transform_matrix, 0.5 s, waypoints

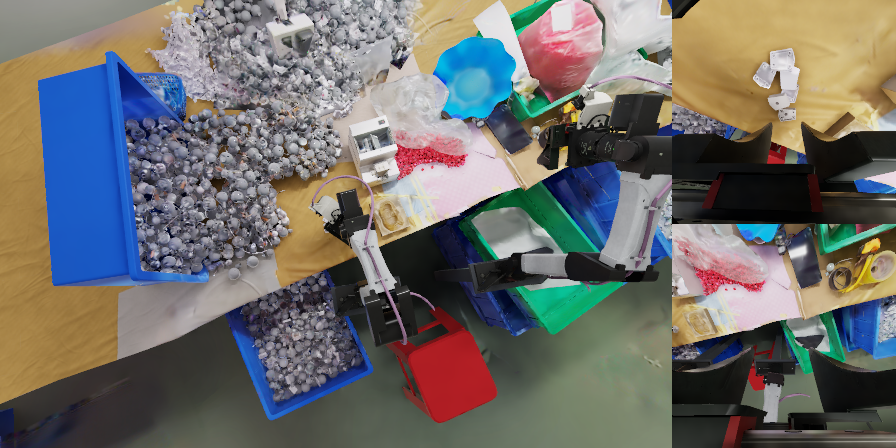R 274 -271 324, 47 0 -88, 0 -100 0, 87. L 214 258 45, 22 19 -96, 72 -69 3, 46. Camera 67 323 1117, 16 -2 -99, -16 -99 0
right matrix: 0.883 -0.002 0.469 0.274 -0.002 -1.000 -0.001 -0.271 0.469 0.000 -0.883 0.324; gripper: 0.087
left matrix: 0.656 0.720 0.224 0.214 0.696 -0.693 0.190 0.258 0.292 0.031 -0.956 0.045; gripper: 0.046

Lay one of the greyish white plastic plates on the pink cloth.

left matrix: 0.676 0.721 0.152 0.217 0.699 -0.693 0.179 0.258 0.234 -0.015 -0.972 0.016; gripper: 0.047
